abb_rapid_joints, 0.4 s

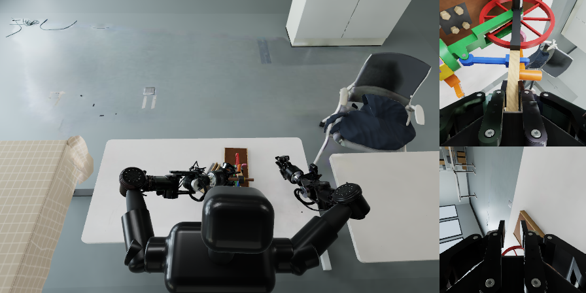R joints 84 -50 -43 85 21 0 25, 496 -297 170, 80 32 -50, -46 -19 -87, 25. L joints -82 19 6 -98 -47 19 -6, 393 -84 209, 43 -73 -53, 79 1 62, 17. Camera -134 13 1267, 54 -1 -84, 1 -100 2
T_ROB_R: MoveAbsJ [83.9,-50.4,-43.3,84.7,21.1,-0.1,25.4], vmax, fine, tool0;
T_ROB_R: g_MoveTo 24.8;
T_ROB_L: MoveAbsJ [-81.6,19.3,5.6,-97.6,-47.3,19.4,-6.5], vmax, fine, tool0;
T_ROB_L: g_MoveTo 16.9;

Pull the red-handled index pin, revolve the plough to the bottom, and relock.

T_ROB_R: g_MoveTo 24.2;
T_ROB_L: MoveAbsJ [-81.8,18.3,5.8,-93.5,-46.9,17.0,-3.9], vmax, fine, tool0;
T_ROB_L: g_MoveTo 0.0;
